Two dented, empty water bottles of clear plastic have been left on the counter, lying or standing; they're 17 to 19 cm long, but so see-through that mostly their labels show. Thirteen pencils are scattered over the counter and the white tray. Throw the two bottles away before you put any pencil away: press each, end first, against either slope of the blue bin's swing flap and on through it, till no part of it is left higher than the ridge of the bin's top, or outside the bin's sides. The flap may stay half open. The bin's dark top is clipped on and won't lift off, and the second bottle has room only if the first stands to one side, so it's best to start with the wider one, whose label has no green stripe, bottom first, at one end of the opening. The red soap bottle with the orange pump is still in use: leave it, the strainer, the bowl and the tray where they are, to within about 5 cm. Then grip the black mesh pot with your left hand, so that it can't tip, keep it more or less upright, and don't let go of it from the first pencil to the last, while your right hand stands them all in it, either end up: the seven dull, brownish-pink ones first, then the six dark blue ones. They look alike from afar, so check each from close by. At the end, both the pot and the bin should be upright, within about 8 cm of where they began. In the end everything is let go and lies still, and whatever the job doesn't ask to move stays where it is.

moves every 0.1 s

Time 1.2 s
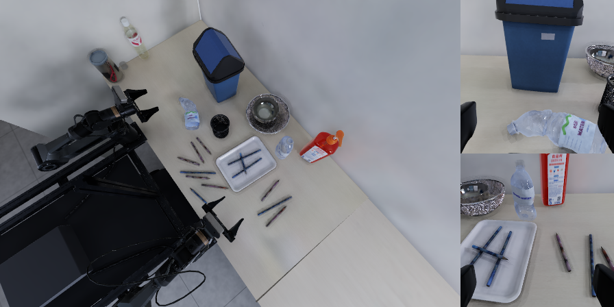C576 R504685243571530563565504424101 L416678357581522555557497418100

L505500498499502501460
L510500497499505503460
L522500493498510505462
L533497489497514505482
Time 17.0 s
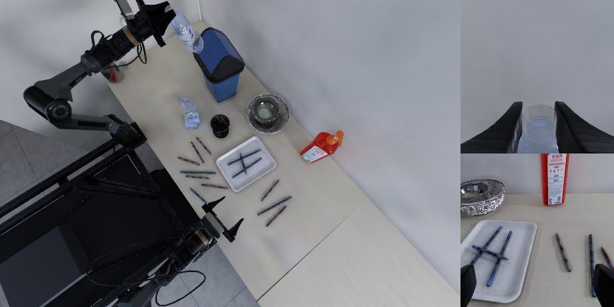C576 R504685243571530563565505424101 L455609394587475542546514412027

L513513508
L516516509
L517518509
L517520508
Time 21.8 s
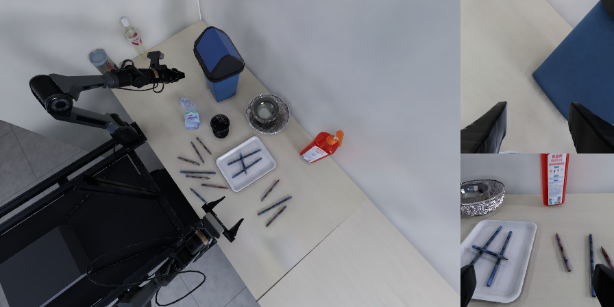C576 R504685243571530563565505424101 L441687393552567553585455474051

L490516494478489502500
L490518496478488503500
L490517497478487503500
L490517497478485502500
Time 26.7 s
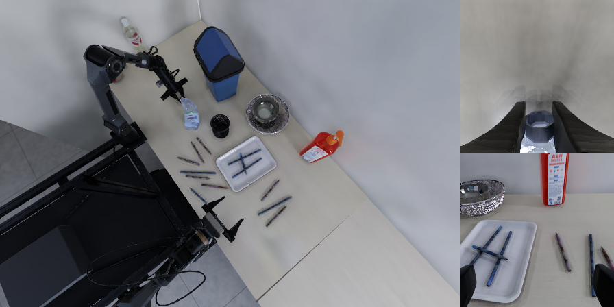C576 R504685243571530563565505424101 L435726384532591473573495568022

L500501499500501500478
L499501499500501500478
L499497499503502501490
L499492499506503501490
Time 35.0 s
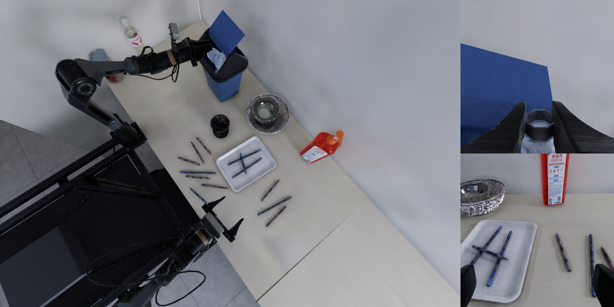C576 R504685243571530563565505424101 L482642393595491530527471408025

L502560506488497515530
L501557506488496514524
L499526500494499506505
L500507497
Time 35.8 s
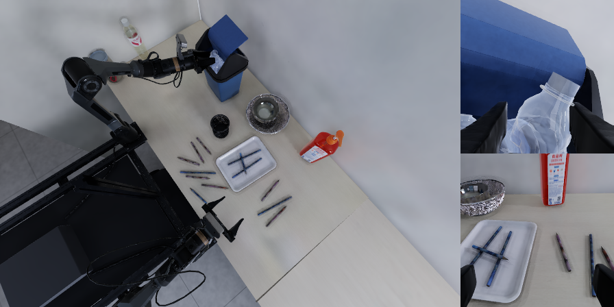C576 R504685243571530563565505424101 L482658395594508534534465413051

hold
hold
R501501501498500502460 L496497498502500500500
R503502501496501504460 L492495495504501501500
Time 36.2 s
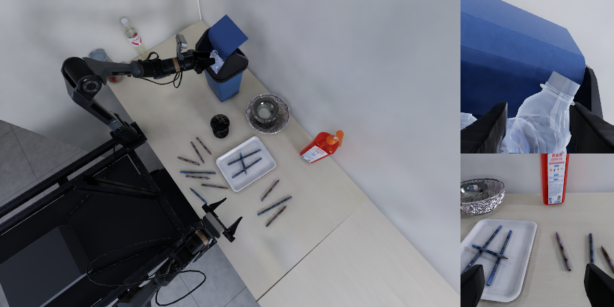C576 R504686243571531563565504424076 L482659394594508533534465413051

R507504504491502509460 L484493488508503502500
R511503506488502512460 L479491481511504502500
R517503509486503514473 L477497474513507504500
R521505511485504515490 L479502469513509505500
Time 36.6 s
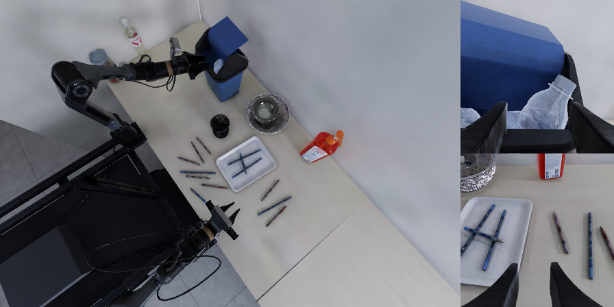C576 R507689245566551555563503422027 L476658387595510529530474408051

R527507513485504516500 L484511467512511506500
R530509515485505516500 L489518467511513507500
R534511517486504514500 L493524469509514508500
R536513518487504514500 L495527470508514509500
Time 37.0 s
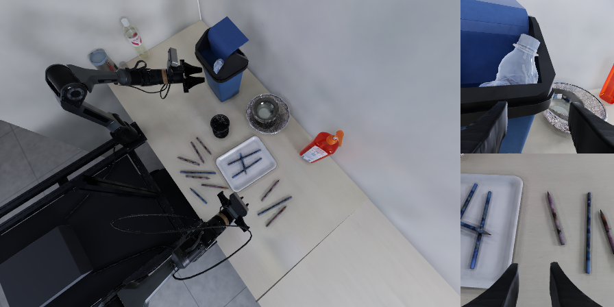C576 R516692250557571542558501419027 L472665376597516516519485403051

R537514517485502514500 L497530472508515509500
R536515517484500514500 L498532474507515509500
R535516517483498515500 L500536475506517509500
R534518516482497515500 L501538475505517509500
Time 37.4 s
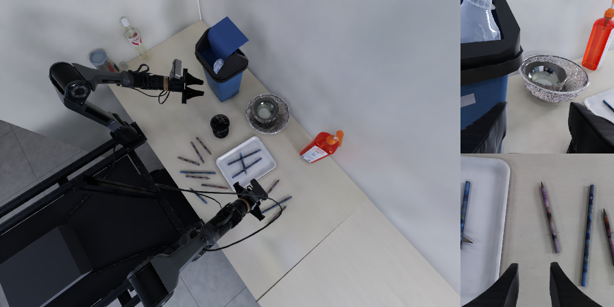C576 R529698256543586527558496419027 L472676367597526501503493400051

R534518516483496515500 L502538476504518508540
R533519515484496515500 L502538477504519508540
R533520514486495515500 L503538477503521507534
R532520514487495515500 L505536478504522506514
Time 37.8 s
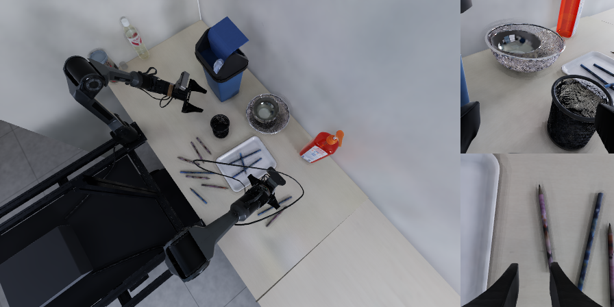C576 R540703263528595514563493423027 L472690359591536482483494402096

R529520513488494514500 L507532480504523504505
R525519511490494513500 L507528483504522502500
R517515507493495511500 L505520487503517501500
R513513505494496509500 L505515489503515499500
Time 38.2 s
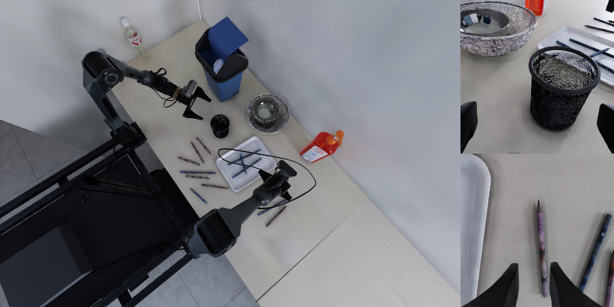C576 R549709267515599506568494427027 L473700354584541465463495407099

R511511503495496508500 L505512490503514499500
R510510503496496508500 L505511492503514498500
R507509501496497507500 L504508493503511499500
R504508500497498506500 L504506494502510498500
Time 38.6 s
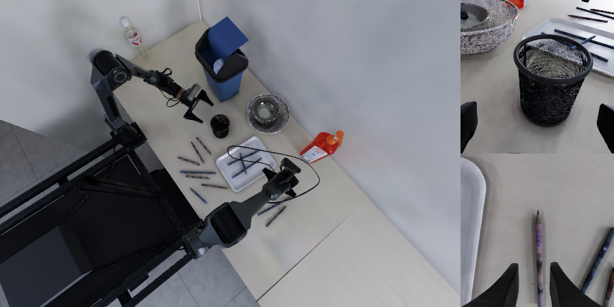C576 R552712269508600502571496430027 L474704352579542455452497412099

R503508500497498506500 L504505495502510498500
R503508500497497506500 L504505495502510497500
R503507500497497506500 L504505495503510497500
R502507499497498505500 L503504495503509497500
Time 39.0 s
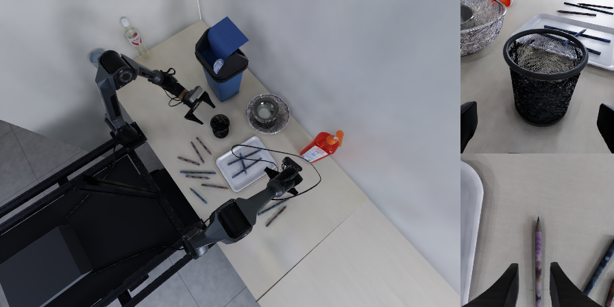C576 R554715270503600500573498432027 L475706350575542449444499417099

R501506498498498505500 L503503496503509498500
R500504498498499504500 L503501497502506498500
R499502497499499503500 L502499498501504498500
R499501497 L502499499500503498500
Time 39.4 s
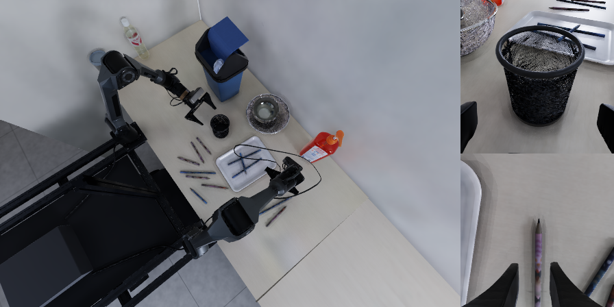C576 R554716270501600499574499433027 L475707350573543446440501420099

R499501498 L502498499
R499501498 L502498500
R499501498 L501498500
hold
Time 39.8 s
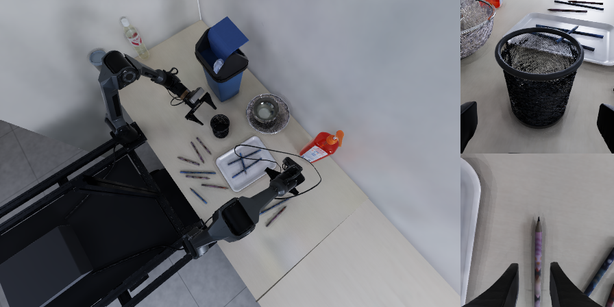C576 R554716269500600499574500433027 L475707350572542445439502421099

hold
hold
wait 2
L504501497
L508503494
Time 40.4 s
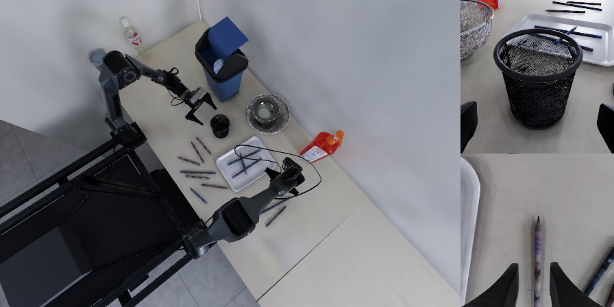C576 R554716269499600499574500433027 L476707349572541444438502422099

L516506488499499501500
L521508485
L518507490499497501500
L517507493500496501500
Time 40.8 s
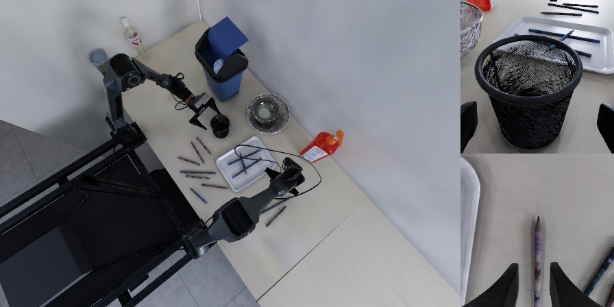C576 R554716269499600499574500433027 L480709343571540442437500423099

L517507495501496501500
L517507495501497501500
L514506496
L511505497
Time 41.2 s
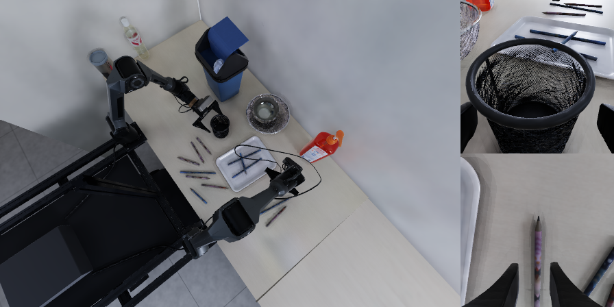C576 R554716269499600499574500433027 L484711341571541443437500422099

L510504498500497501500
L510504498500497501500
L510505499500497501500
L508504500501497501500
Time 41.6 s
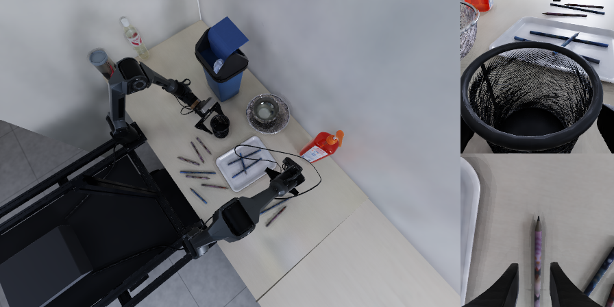C576 R554716269499600499574500433027 L487711339571540443437500422099

L507504501501497501500
L507503501501497501500
L506503502
L504502502
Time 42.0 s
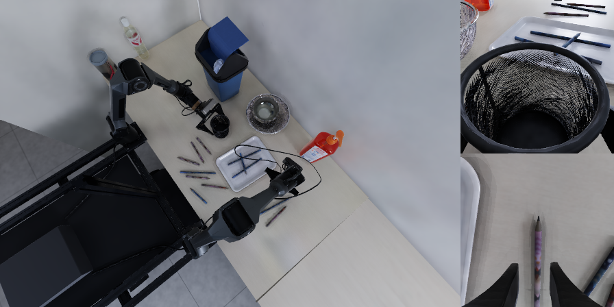C576 R554716269499600499574500433027 L488712338571541443438500422099

L503502503
L503502503
L502502503501498501470
L502502503501498501471
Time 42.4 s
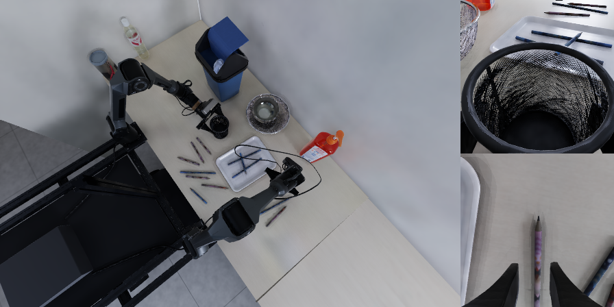C576 R554716269499600499574500433027 L488712338572541443438500422086

L502501503501498501484
L501501502500498501484
L501501502500499501484
L500501502
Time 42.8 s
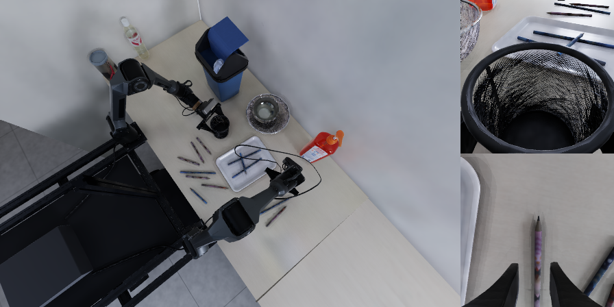C576 R554716269499600499574500433027 L489712339572541444439500421086

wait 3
R501506500
R501513500
R502524499
R502532499500500499500
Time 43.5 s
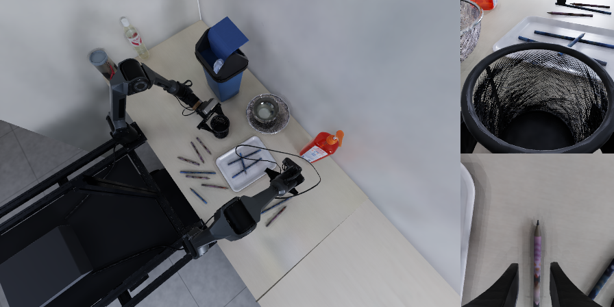C576 R554720269499600499574500433027 L489712339572541444439500421086

R501531498
R500526498
R500516498499500499487
R500510499499500499487
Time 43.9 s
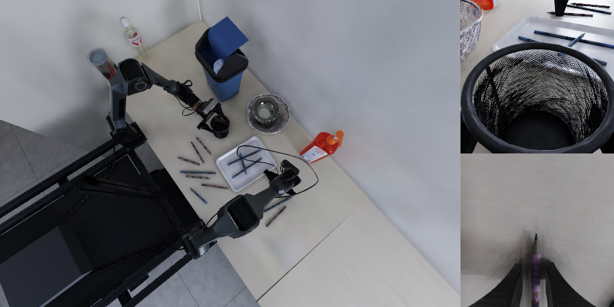C576 R555727269500600499574500433017 L489712339572541444439500421086

R499506499499500500494
R498504498
R498504499
R498504499
R498504498
R498504499
R498504499500500500485
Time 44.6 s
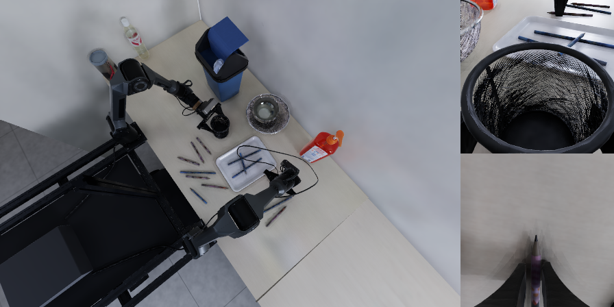C576 R555727269500600499574500433010 L489712339572541444439500421086

R499503499500500500485
R499503498499500500494
R499503498499500500494
R499503498500500500494
R499498498
R499494498
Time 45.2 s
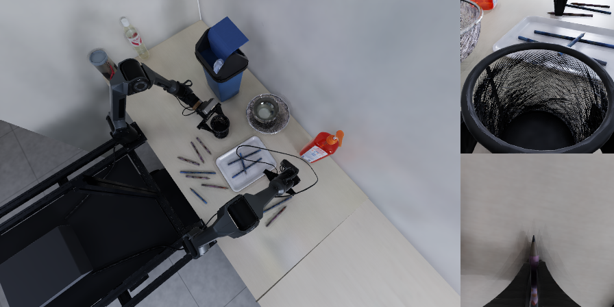C576 R555727269500600499574499433006 L489712339572541444439500421086

R499484498
R499474497
R499471498
R501469499
R504474501
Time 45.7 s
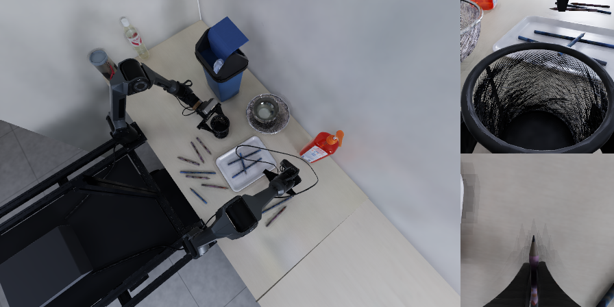C576 R553724269498600498574500433006 L489712339572541444439500421086

R505480502
R505483501
R505485501
R505485502
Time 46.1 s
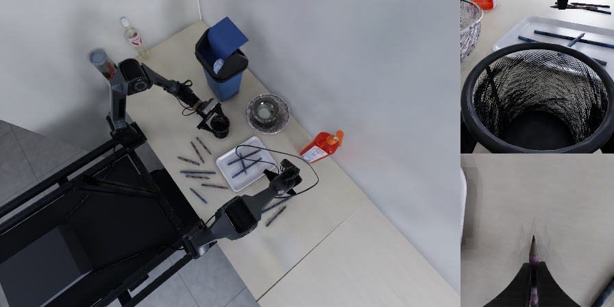C576 R553722269498600498574500433006 L489712339572541444439500421086

R505485502
R504487501
R502492501
R501497500
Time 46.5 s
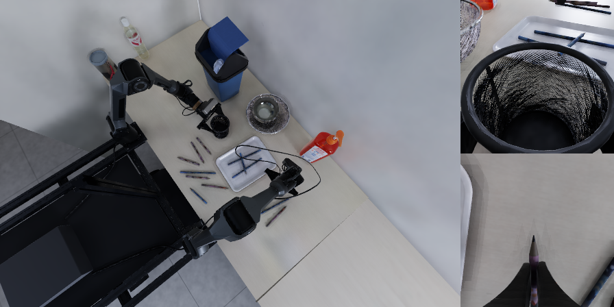C576 R555719269500600499574499433006 L489712339572541444439500421086

hold
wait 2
R498495503501500498494
R495490505502499496494
R488482513505497492494
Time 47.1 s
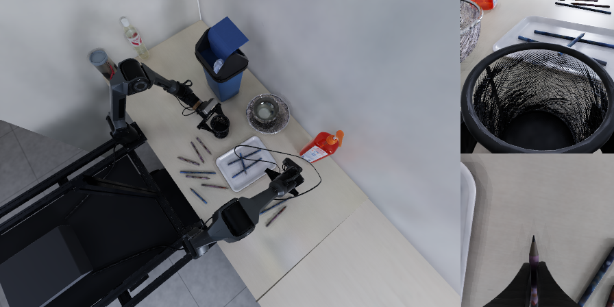C576 R554716269502600500574498433006 L489712339572541444439500421086

R481478518508495489494
R476477526510493487494
R475478529511493486494
R474480531512492487494
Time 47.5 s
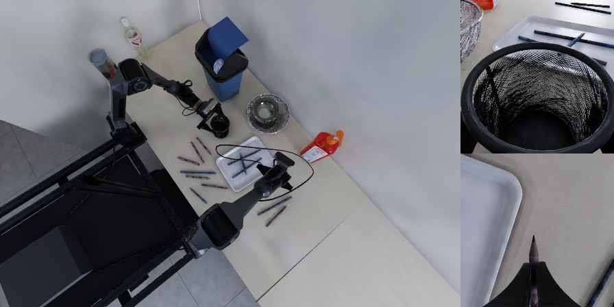C576 R547707276516598511578494438006 L489712339572541444439500421086

R473481531512492487494
R473481531513492488494
R472481531514492488494
R472481532514492489494
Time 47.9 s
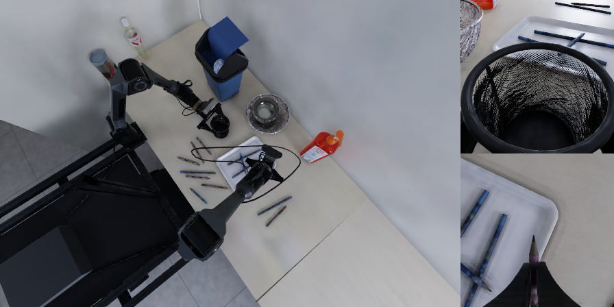C576 R539700286527592526583491445006 L489712339572541444439500421086

R472481532514491490494
R472481533515491490494
R472482532515491491494
R471482532516491492494
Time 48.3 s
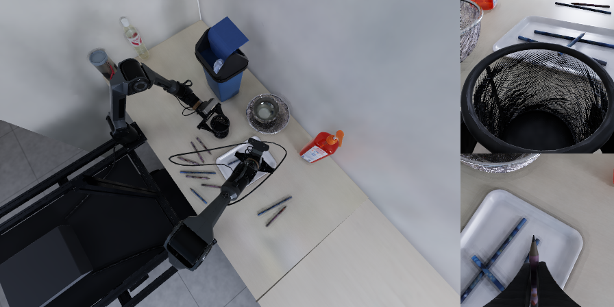C576 R530694296533584543587490452006 L489712339572541444439500421086

R470482532516491492494
R470482533516491493494
R470482534516491494494
R470482533516491495494
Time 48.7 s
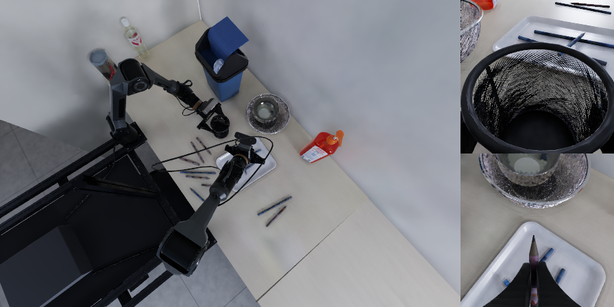C576 R521688306534573560591489460006 L489712339572541444439500421086

R469482533516492496494
R469483532516492497494
R468483533517492497494
R469483533517491497494
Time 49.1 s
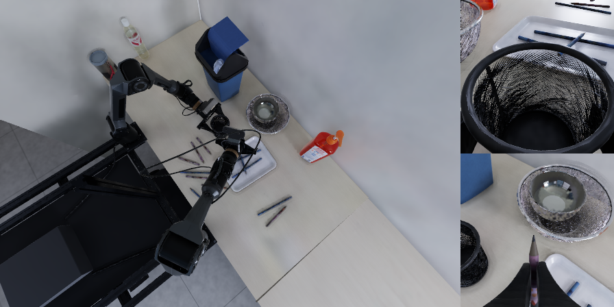C576 R512682317531560574594491467006 L489712339572541444439500421086

R469483533517492498494
R469485533516492500494
R468489534515491500494
R468492535514491500494
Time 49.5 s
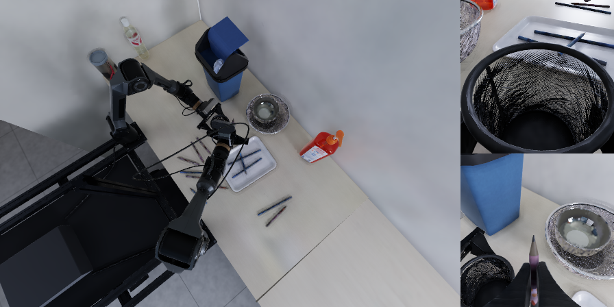C576 R502676327525546585596495474006 L489712339572541444439500421086

R468490536515491500494
R471492537515492500494
R473495538514493501494
R479510530511495502494
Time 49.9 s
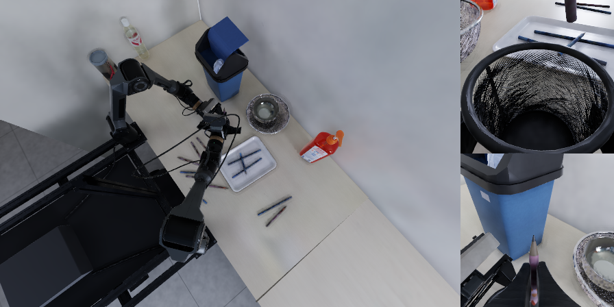C576 R494674338518533593598496482006 L489712339572541444439500421086

R485523522508497502494
R492535513505498502494
R495541506503499502494
R496533502
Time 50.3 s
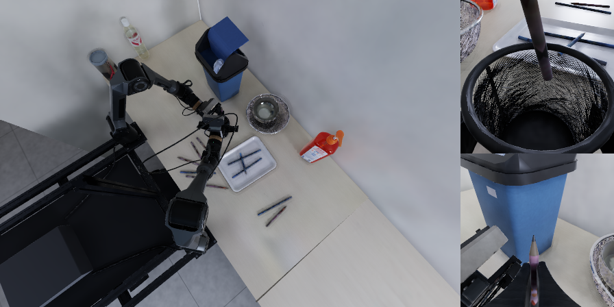C576 R492684343516528595599498484006 L489712339572541444439500421086

R497530500
R497528500
R497528500
R497524499
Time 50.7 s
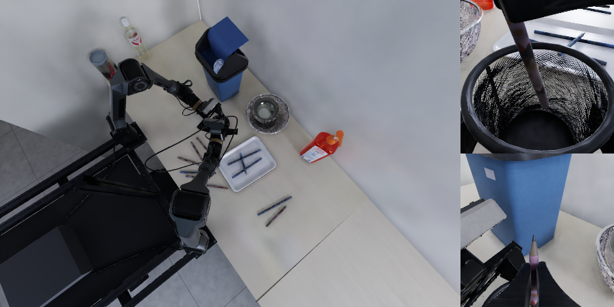C576 R492691343515528595599499485006 L489712339572541444439500421086

R497521499
R497518499
R497517499
R497517498
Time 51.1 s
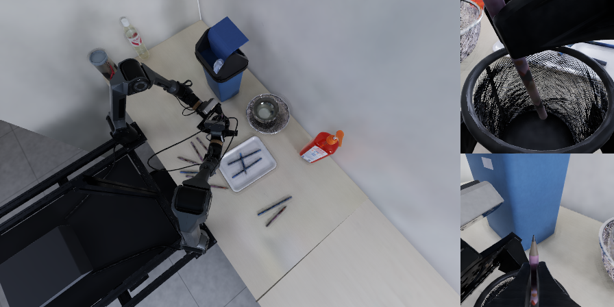C576 R492695343515528595599500484006 L489712339572541444439500421086

R497516498
R497514498
R497513498
R497513498
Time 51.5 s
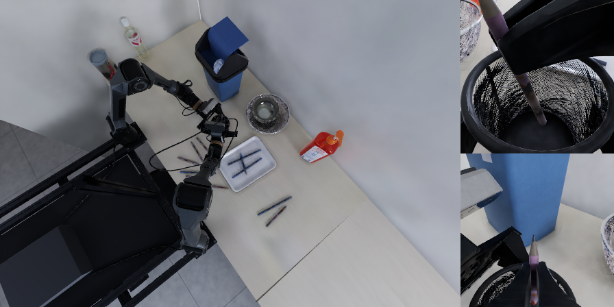C576 R492698343515528595599500484006 L489712339572541444439500421086

R497512498
R497510498
R497508498
R497507498
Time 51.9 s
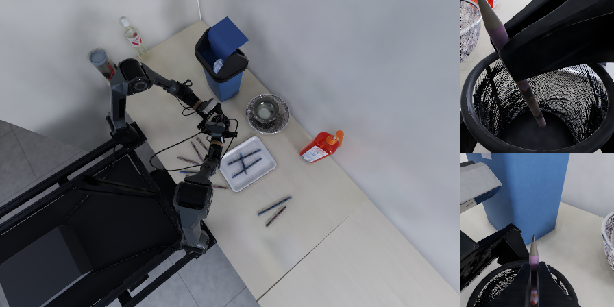C576 R492699343515528595599500484006 L489712339572541444439500421086

R497507498
R497507498
R497506498
R498503499
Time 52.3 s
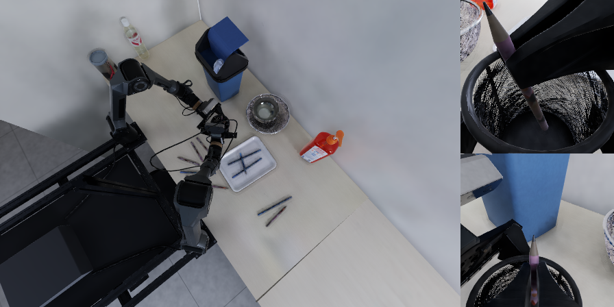C576 R491700343515528595599500484006 L489712339572541444439500421086

hold
hold
hold
R500500500500500500520
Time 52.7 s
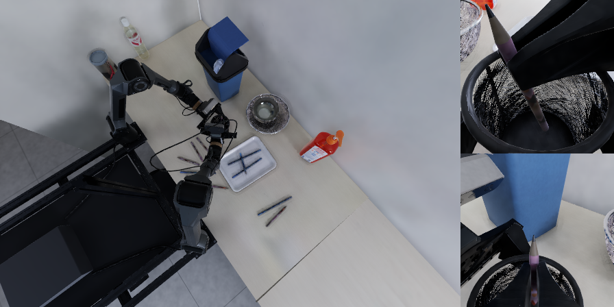C576 R491700343515528595599500484009 L489712339572541444439500421086

R500500500500500500520
R500500500500500500514
hold
hold
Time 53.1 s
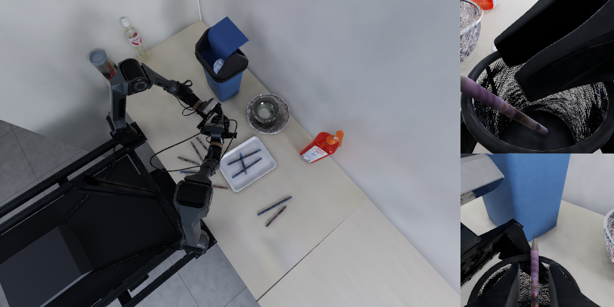C576 R491700343515528595599500484025 L489712339572541444439500421086

hold
R501499495498500500500
R502498490497501499500
R506495479494502499500
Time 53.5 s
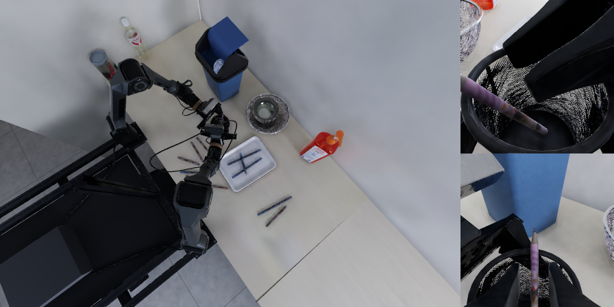C576 R491701341515530594599499484025 L489712339572541444439500421086

R510491470492503498500
R516491464490504498500
R522493462490506498500
R525495461489507499500
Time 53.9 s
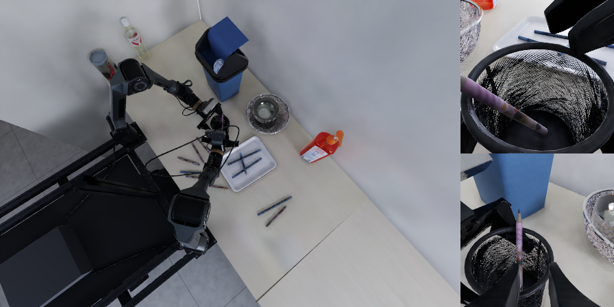C576 R494699329519539590598495481025 L489712339572541444439500421086

R526497460489507499500
R527499461489508499500
R528500461489508499500
R528501462489508499500
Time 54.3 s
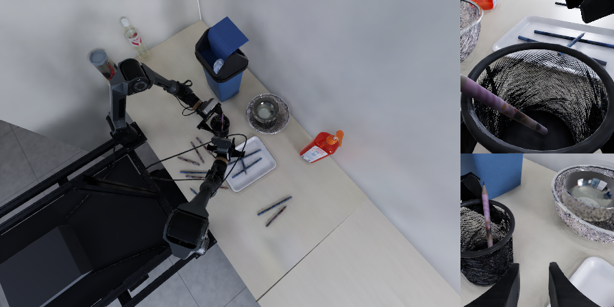C576 R503699317527549583596492474025 L489712339572541444439500421086

R529502461489509500500
R529502461489509501500
R528503462489509501500
R528503462489510501500
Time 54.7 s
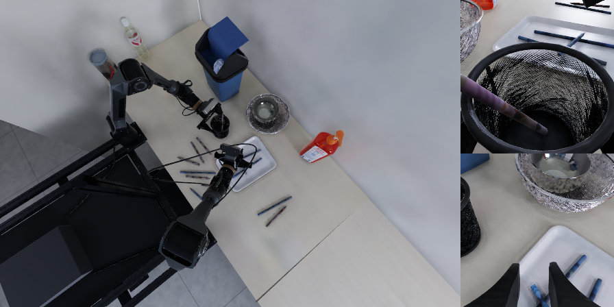C576 R512700305534559573593489465025 L489712339572541444439500421086

R528504462489509501500
R528504461488510502500
R529504461488511503500
R528504461488511503500
